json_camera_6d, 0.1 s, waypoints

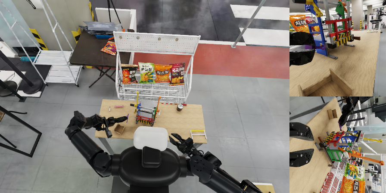R 202 302 1246, -59 -39 71, 77 -53 34, 22. L -164 194 1425, 85 -13 52, -38 53 76, 10. Camera 1408, 3 -52 -85
{"right": {"position": [0.202, 0.302, 1.246], "rotation": [-0.243, -0.751, -0.614, 0.773, -0.532, 0.345], "gripper": 0.022}, "left": {"position": [-0.164, 0.194, 1.425], "rotation": [0.375, 0.836, -0.400, -0.381, 0.533, 0.756], "gripper": 0.010}}

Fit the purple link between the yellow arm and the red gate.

{"right": {"position": [0.202, 0.302, 1.247], "rotation": [-0.243, -0.751, -0.614, 0.772, -0.533, 0.346], "gripper": 0.023}, "left": {"position": [-0.143, 0.202, 1.409], "rotation": [0.303, 0.830, -0.468, -0.124, 0.522, 0.844], "gripper": 0.000}}
